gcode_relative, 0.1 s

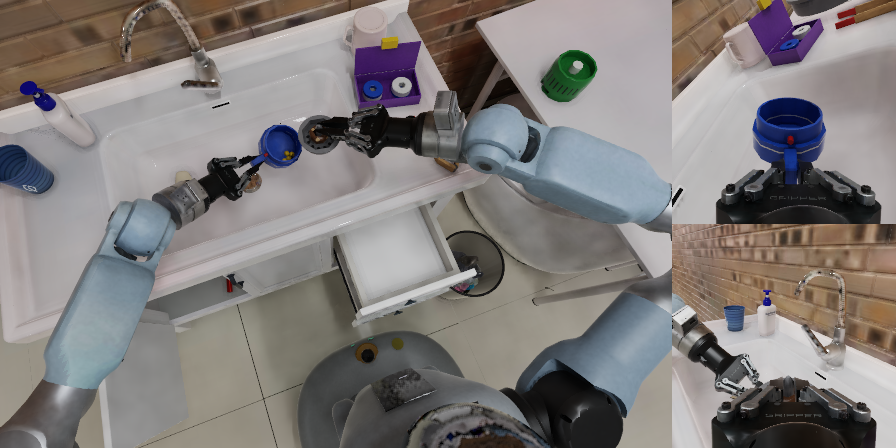R 560 -30 737, 55 78 -29, 82 -58 1, 12. L 622 101 583, 46 -73 -51, -87 -26 -42, 14. Camera 201 73 1339, 28 -10 -95, -34 -94 0

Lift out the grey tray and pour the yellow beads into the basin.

T1 G91 G1 X0.0 Y0.0 Z0.0 A0.0 B0.0 C0.0 S0.0
T2 G91 G1 X0.9 Y0.9 Z0.0 A0.1 B-0.4 C-0.2 S0.0
